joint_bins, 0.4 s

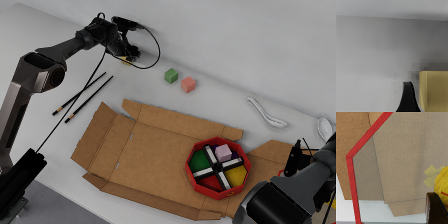R joints -21 101 -76 0 67 -113, 326 -417 118, 4 -1 -100, 100 5 4, 24. L joints -2 142 -120 2 45 -5, 596 278 33, 47 1 -88, 2 -100 0, 54. Camera -201 -297 984, 54 28 -79, 46 -89 0

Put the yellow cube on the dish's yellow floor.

128 128 128 128 128 128 25 128 129 127 129 129 127 130
